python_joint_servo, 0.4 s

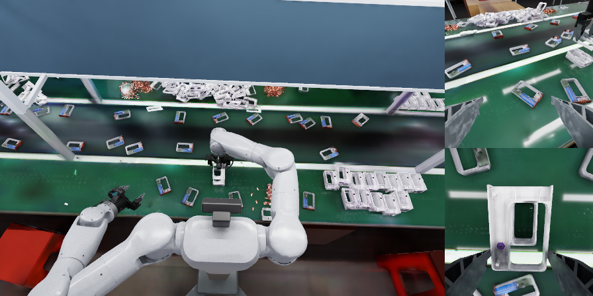R joints -5 -81 -17 -66 -9 -31 68, 449 16 105, 0 0 -100, -2 100 0, 63. L joints 12 42 26 -120 -59 -5 -28, 254 399 187, 75 -32 -58, -40 -92 -2, 83. Camera -147 10 1258, 52 -1 -85, 3 -100 3
right.servo_j([-0.094, -1.419, -0.297, -1.156, -0.156, -0.546, 1.194])
right.gripper.move(0.063)
left.servo_j([0.210, 0.728, 0.453, -2.087, -1.033, -0.079, -0.480])
left.gripper.move(0.083)

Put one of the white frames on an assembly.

right.servo_j([-0.235, -1.399, -0.162, -1.121, 0.038, -0.601, 1.189])
right.gripper.move(0.052)
